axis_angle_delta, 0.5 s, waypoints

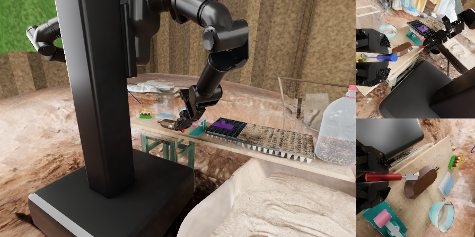R 149 -164 57, 41 58 -70, 82 -58 0, 18. L 119 223 264, 12 -70 -71, -60 52 -61, 17. Camera -701 -649 447, 82 48 -32, 51 -86 0

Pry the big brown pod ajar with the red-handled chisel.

right position: 0.0 0.0 0.0; rotation: -0.71 -0.70 0.10 0.1; gripper: 0.0
left position: -0.5 0.8 -3.6; rotation: 0.31 -0.63 -0.71 22.4; gripper: 0.0
